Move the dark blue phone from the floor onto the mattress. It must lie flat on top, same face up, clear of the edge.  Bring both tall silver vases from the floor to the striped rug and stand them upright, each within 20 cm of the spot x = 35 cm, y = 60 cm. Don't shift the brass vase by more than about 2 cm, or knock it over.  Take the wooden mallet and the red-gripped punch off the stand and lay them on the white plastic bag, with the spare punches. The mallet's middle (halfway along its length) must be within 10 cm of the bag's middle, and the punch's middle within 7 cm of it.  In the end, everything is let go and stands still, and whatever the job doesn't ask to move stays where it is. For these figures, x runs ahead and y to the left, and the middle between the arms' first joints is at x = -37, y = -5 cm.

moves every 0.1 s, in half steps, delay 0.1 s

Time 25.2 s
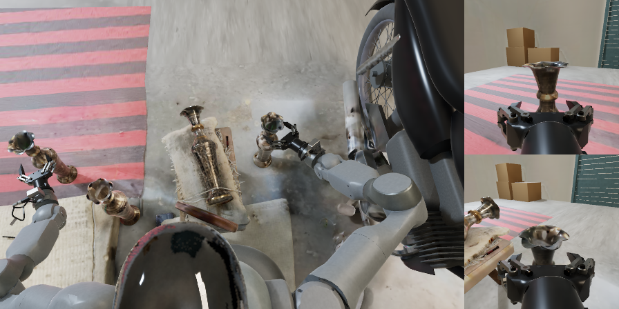C567 R539787404438534571576500566091e604689298 L305796372451520585587501550096e357717246

R500504500500500500460 L573484485497518497500
R500504500500500500460 L577482502495524498500
R498502501500500500460e493494509 L577482515495526498500
R498500501500500500460e491492512 L579488519495528498500e494486483
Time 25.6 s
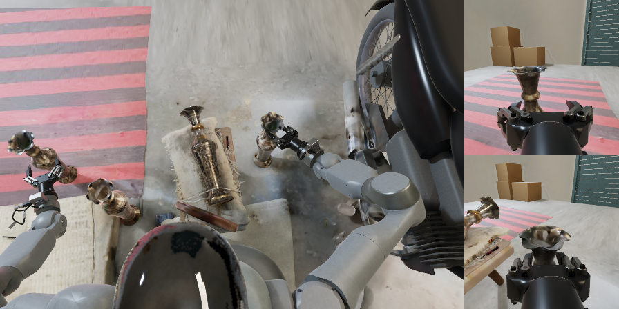C567 R539788405439534571576500565048e604689299 L317790370463522590592501538096e353710239

R496502499500500500460 L577488519495528498500e497490484
R498502501500500500460 L569484520497526497500
R498478501 L569480520496526499500
R498454501 L569482520496526499500
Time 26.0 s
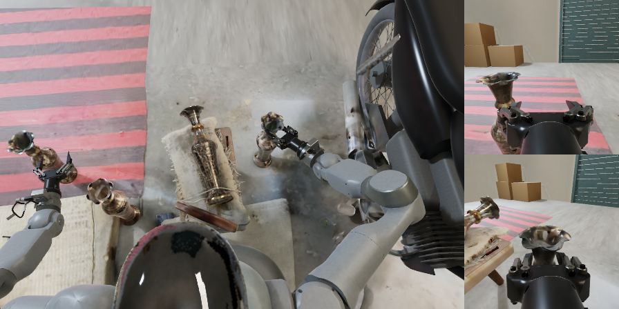C567 R539788404439535571576500565048e603688299 L331786374481524595598502519096e352706237

R494430506 L571478521497526497500
R493414515 L571480519495524498500
R485412518505498502490 L570476518496524499500
R483418517 L571474519497524499500e499496496
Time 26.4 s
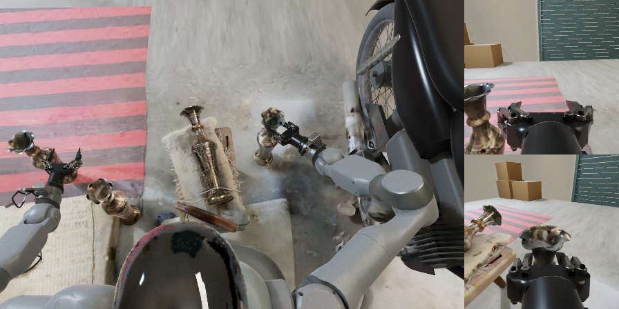C567 R538777404439536570575500566048e607681297 L344781379498527596600502502096e350702237

R479418518 L568476518497522499500e499500496
R475418519503498503490 L567474516497522497500
R475418519 L569472516497522497500
R476416521505498502490e510478486 L564464520497520499500
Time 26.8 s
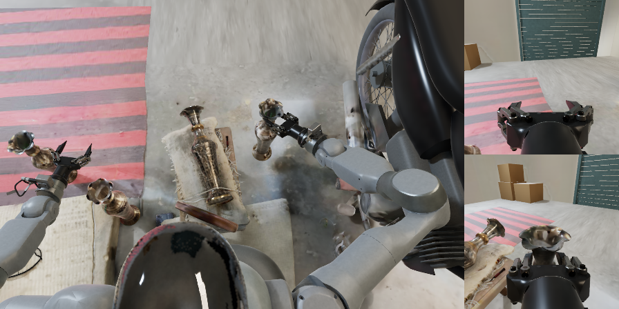C567 R535765406438537569574500567048e609674294 L358775382513529595599501486096e350700238

R475412524505498502490e510480486 L567466516497520499500
R475410526506498504490 L567464516499520498500
R473408525506496504490 L567464514499518498500
R473412520503496503490 L565464515497516499500
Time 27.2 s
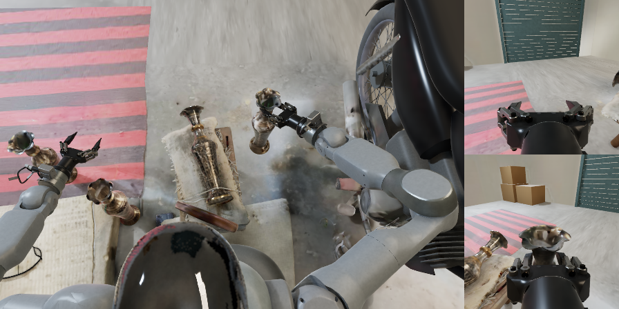C567 R531752409437537568573500568048e610670292 L370768386526530592596501472096e349699239

R471412521 L564462513497516499500
R469412520506498504490 L564458513499516498500e503510503
R466412518506498504490 L563458511499516498500e503514503
R466416517 L565460511501516497500
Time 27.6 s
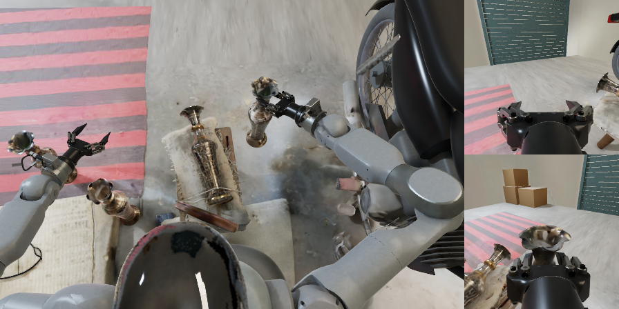C567 R526739412436537567572501569048e610665291 L381759389536531588593501462096e349698240

R462412518505498502490 L565460511499514498500
R459412517505496502490 L563456511499512498500
R457414515505496502490 L563452509501512497500
R456416514505498502490 L564454507501512496500
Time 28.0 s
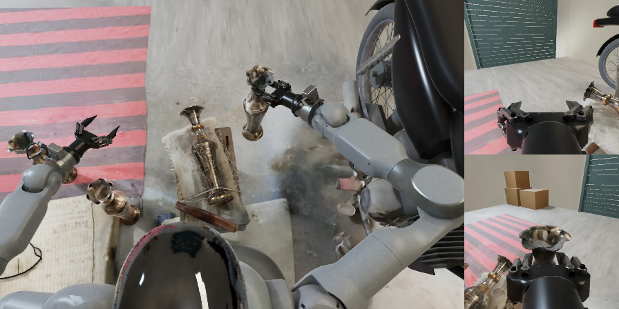C567 R521727414435537566572501570048e609660291 L392750391543530585589501454096e350699242

R456416514505498502490 L562454508499512498500
R453416512505498502490 L562452508499510498500
R452416513505498502490e490486508 L560448508501508497500
R450416509506496504490e488486508 L561450506501508497500
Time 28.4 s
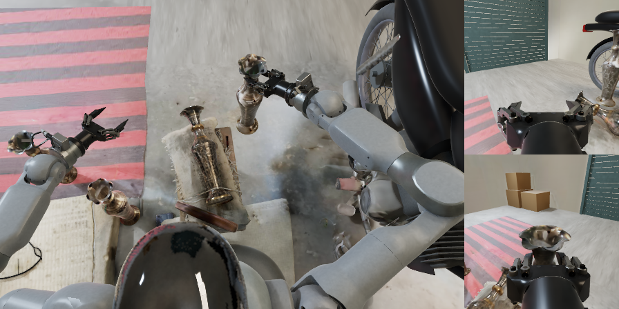C567 R514715415435537566571500570048e607656292 L403741393549530582586500449096e350700244

R448416508506496504490 L559450504501508497500
R450420509 L557448505501508497500e509522514
R448420508 L557448505501506497500e510526516
R447420506 L559446504503506497500
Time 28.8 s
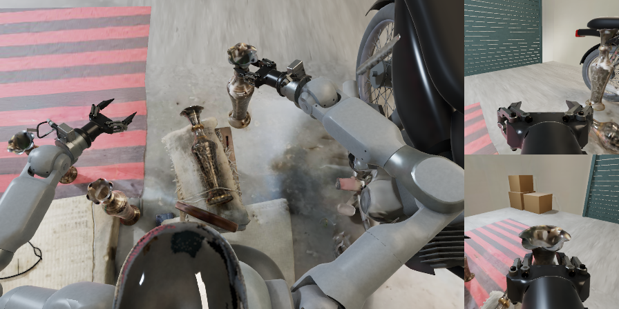C567 R505704416434537565570500571048e604652294 L413730395553529580584500445096e351702247

R444422505 L559448504503506497500
R442422504 L557446505501506497500
R442424504 L556448503501508497500
R444422505 L556446503501508497500
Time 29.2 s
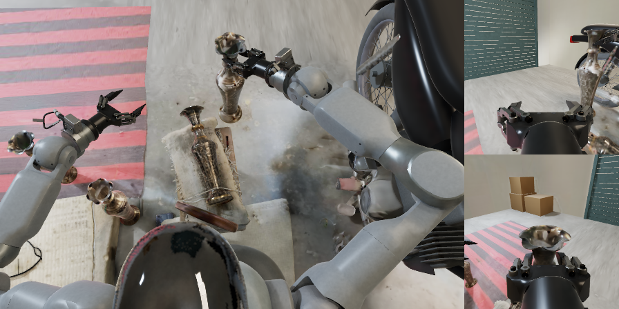C567 R495693416434537565570500571048e600648297 L423720396556527579582500442096e353705251

R446422504 L556450503501506497500
R444422503505498502490 L558448503501506497500
R444422503505498502490 L558450503501508497500
R444422503505498502490e472484516 L556448503501506497500
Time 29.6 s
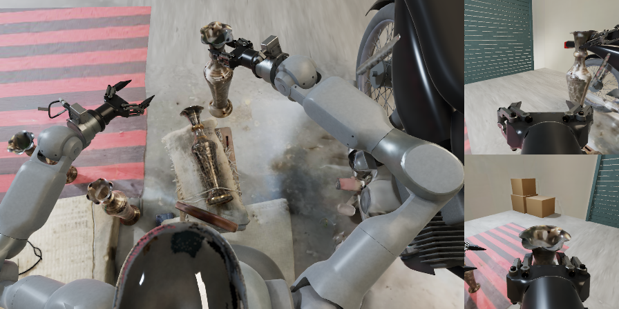C567 R486683416433537565570500572048e595643299 L433709398559525577580500439096e355708257

R443426501504498505490e474486516 L556452503499506498500
R442430499504496505490 L560450502501508497500
R463454498 L558448503501508497500e508484542
R484464502 L556452503499506498500e506476540
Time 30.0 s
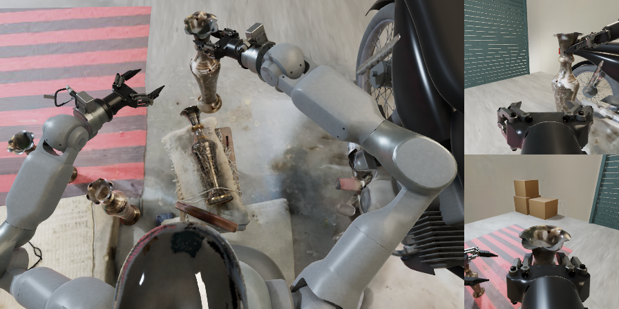C567 R476674416432537563568500573048e590641302 L443698399562523575577499437096e359709265

R498474505 L554452502500506500500
R498476505 L558454501502508499500
R498476505 L538472499
R497476503 L530478502e499470520
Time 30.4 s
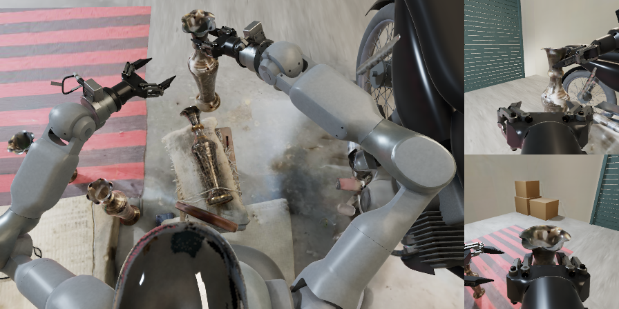C567 R475673416432537563568500573048e589640302 L453687400564522573575500434096e361706273

R497478503 L533478503498504501500e497462522
R496480501 L534474501
R496482501 L523490500
R496482501 L521490499e497474510
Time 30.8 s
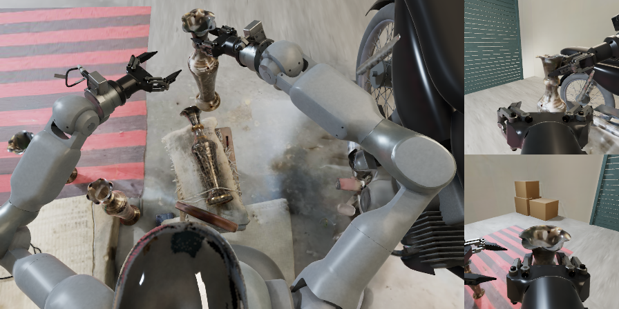C567 R475673416432536564568500573048e589640302 L458682401565521573574500433096e361701277

R496482501 L521490499499504498500e494466508
R496484501 L517490500
R499490503 L515498501
R498496501 L516494498
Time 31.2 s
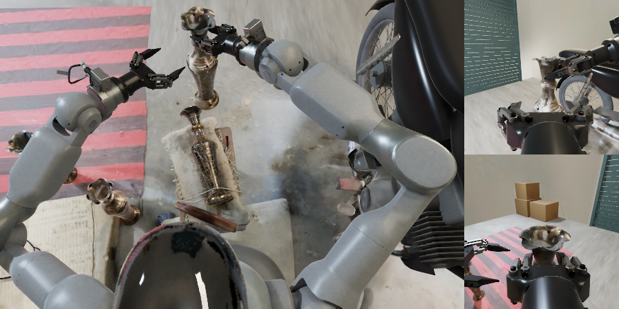C567 R475671416432535564568500573048e589640302 L460679401566521572574500432096e361697279

L515496499e495468504
L514496497e492462501
L508500499
L513500500
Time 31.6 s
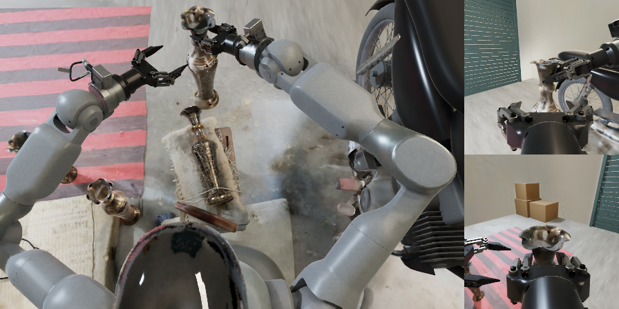C567 R475671416432535564568500573048e589640302 L462677402566520572573500432096e360692280

L512500498
L509504497e496480501
L508506497e496482499
L504506499
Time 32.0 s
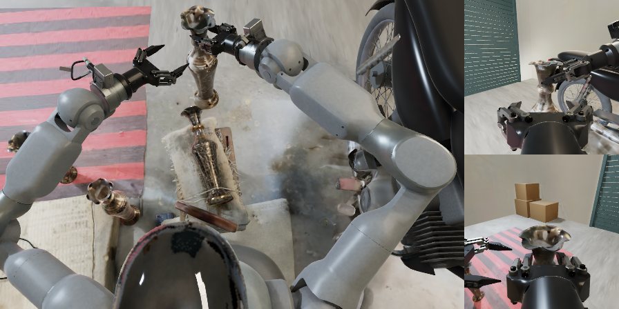C567 R475671416432535564568500573048e589640302 L463676402567520572573500432096e360691280

L506506498
L506506498
L506506498
L505504496
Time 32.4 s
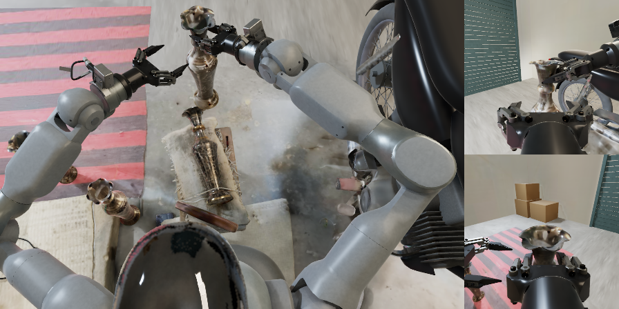C567 R475671416432535564568500573048e589640302 L463677402566521572573500432096e360690280

L503502497
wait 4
L519504512
L535510528
L541514536
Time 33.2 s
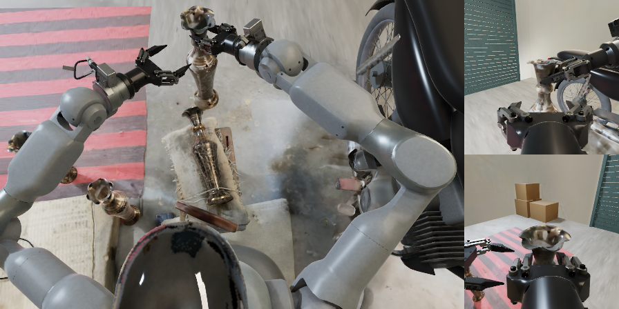C567 R475671416432535564568500573048e589640302 L466678403567521571573500431096e361690282

L535512539e524490538
L531508538e522484532
L527510535
L524510532
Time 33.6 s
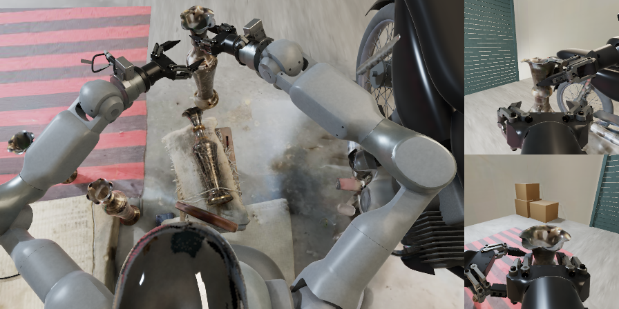C567 R475671416432535564568500573048e589640302 L474680409567521571573500431096e367689290

L521508531
L519506529
L519506529e516482522
L509504520500500500460e508482512
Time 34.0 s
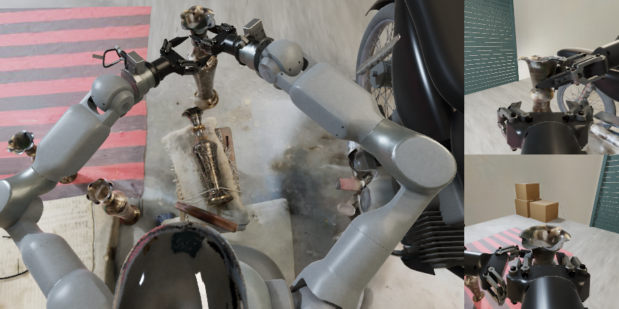C567 R475671416432535564568500573048e589640302 L479682415567521571573499431096e371689295

L499502509500500500460
L495500504500500500460
L499500503500500500460
L497500503500498500460
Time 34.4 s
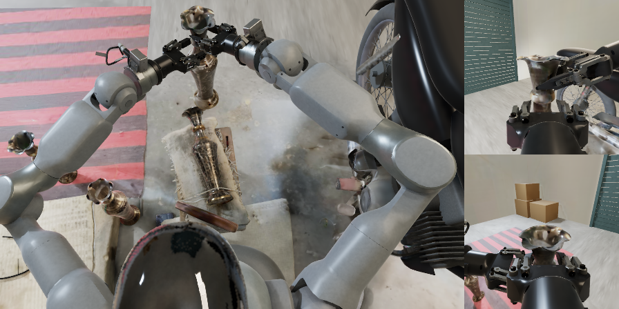C567 R475671416432535564568500573048e589640302 L480682416568521570572499431052e372687296

L499500503500498500460
L499500503500500500460
L497500503500500500460
R500500500500500500540
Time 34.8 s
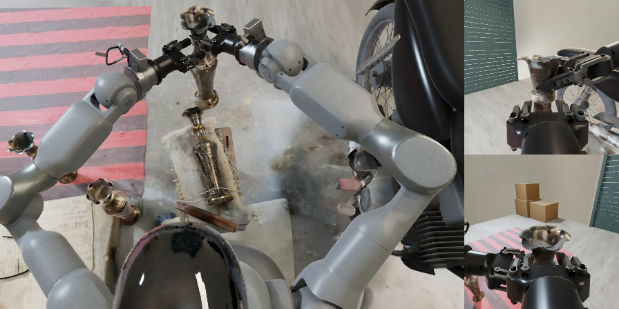C567 R475671416432535564568500573048e589640302 L480682416568521571572499431050e372687296

R500500500500500500540
R502504499500500500540 L499498503
R504516501497500499525 L501488502
R504520501497502497510 L501486502
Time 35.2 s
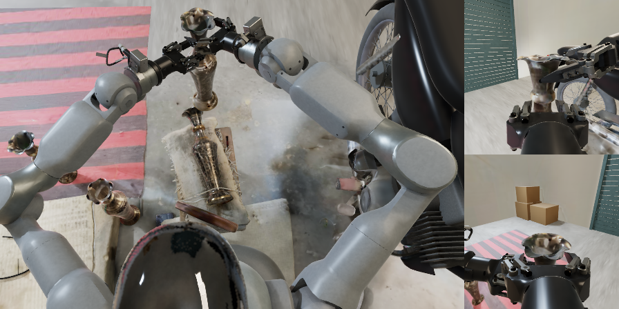C567 R474668416431533564568499573089e589639302 L480684417567523570572499431050e372688296

R504520501 L500486500
R504520499 L502486499
R501520497 L502486499
R501520497 L502486499
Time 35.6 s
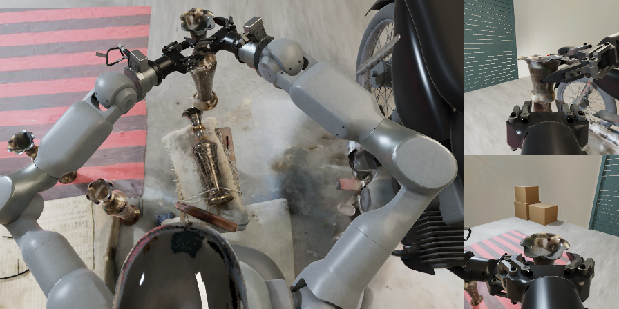C567 R475668416432533565569499573095e590639301 L480684417567523570572499431050e372688296

R520510480 L502486499
R540500462 L500486500
R557494456 L501486502
R560500453 L501490502
R554526455492502496460 L476486504502496499490e485480488
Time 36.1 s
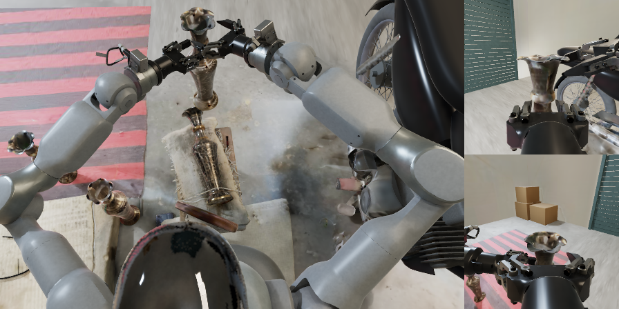C567 R481664409431533565569499573095e596639295 L480684416568522570572499431050e371687296

R551548458489506493460 L451482507502494499490e476476479
R536574470488508489460e519498476 L429482510503492501490
R522584477488508489460e506494487 L429484508502492499490
R515592484486506490468 L431484508502490499490
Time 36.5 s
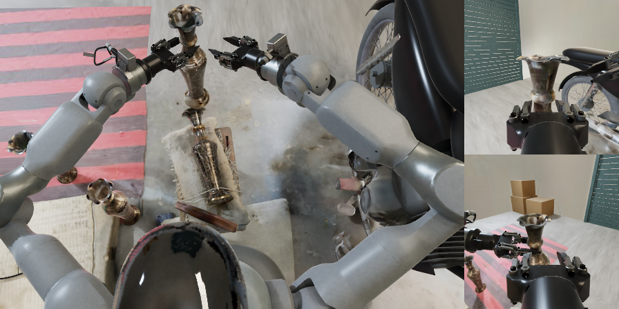C567 R489671403436539566572500570048e602639289 L470682418565522573575499434050e368684292

R511592483486506490481 L430484506502490499490
R514594486486508490494 L432486505502492499490
R511596483485508488500 L432490505502492499490
R511596483485508488500 L428496507502490499490
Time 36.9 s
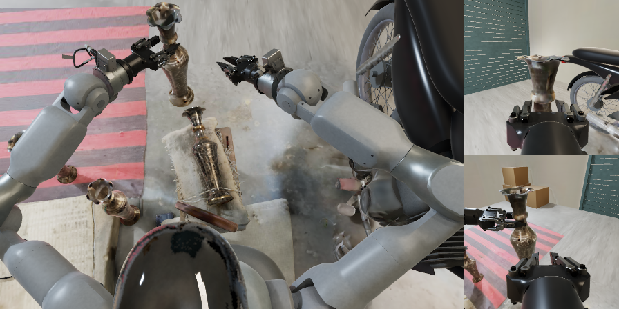C567 R492685401442547567576501565023e602639289 L456681419560522577579500439050e363684286

R508596482485506488500 L425500505502490499490
R510596481484506491500e485492512 L429504504500490500490
R510594481484506491500e483490512 L431506503502490499490
R513594483487508488500 L429510504501490497490
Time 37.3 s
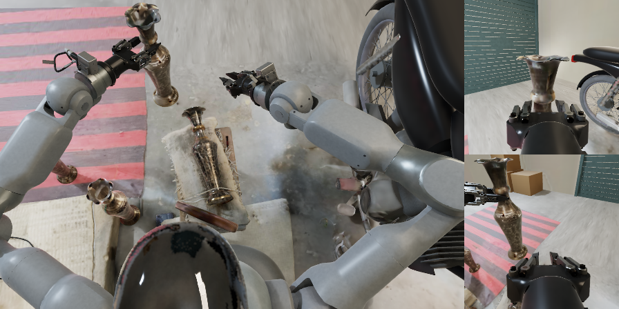C567 R494700398448555565579502561023e600639291 L441682420554522581583500445050e359684280

R511592483485508488500 L431516503500490500490
R507594478484508491500 L433518503500490500490
R510592480484508491500 L433522503502490499490
R509592478484508491500 L433528503500488500490
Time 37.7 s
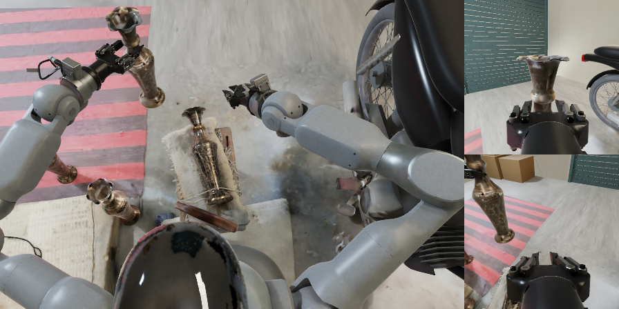C567 R495714396456563564583502555023e597639295 L428686420548521585587500451050e356684274

R512590479482510492500 L437534501500488500490
R508592476480510492500 L439536501502490499490
R509590478482510492500 L440540498500490500490
R510588480483512493500 L440542498500490500490e494518477
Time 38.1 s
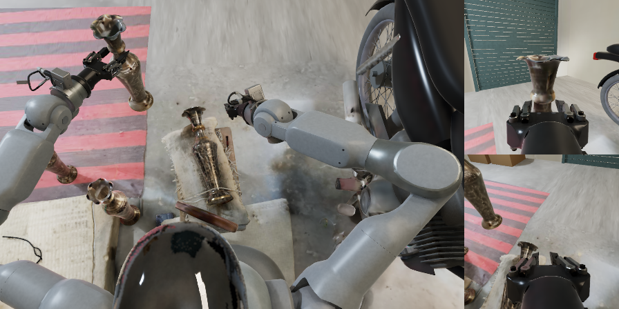C567 R497729393463571560587504548023e593641299 L415693420542521588590500457050e353685268

R512588479481514494500 L442542499500488500490e494520477
R512586479481514494500 L444540499499488498490
R510584480479514495500 L446540498502490499490
R511588477477514495500 L446546498502490499490
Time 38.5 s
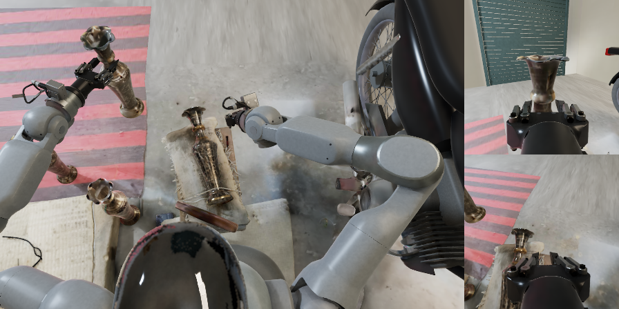C567 R498744390471579554592508538023e588644305 L404703419535521591593500464050e352688264

R511584477479514495500 L446554498500490500490
R510582475479516495500 L450554497500490500490
R508582476480516497500 L450552497500490500490
R508582480480516497500 L450554497498490501490
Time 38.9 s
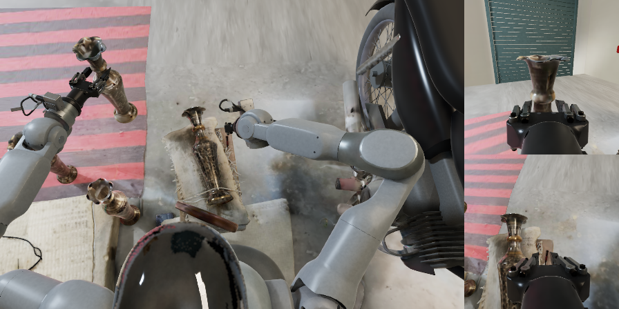C567 R499758387478586546596511526023e583649310 L395713419529521593596499470050e351689260

R507584483480514497500e484558527 L450554497500488500490
R503582490484512497500e488568526 L450552497501488502490e500520489
R499582492485510499500 L451556494500490500490e501522491
R495580504491506499500 L450550497502490499490
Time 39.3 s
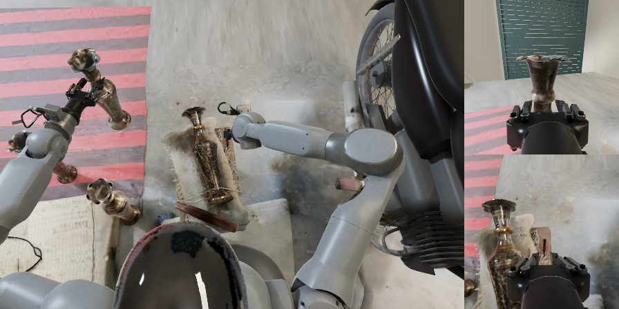C567 R500773385483591537598512514023e579659315 L385725418522522595597500477050e351692259

R493582511493502498500e480568520 L451548498502490499490
R495582510495502498500e483572517 L453552498500490500490
R498558505 L452558496498490501490
R497536503 L450556497500488500490
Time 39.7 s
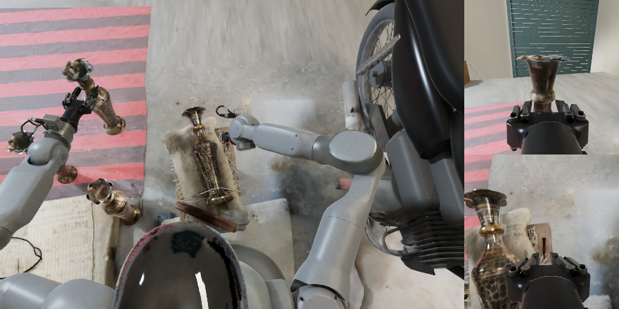C567 R498787388485592535599512511023e575670319 L376736417516521596599500484050e351695258

R498528501 L450554497500488500490
R502524495e503528501 L452556496500490500490
R503518490e509528497 L449556495500490500490
R505514490 L449554495500490500490
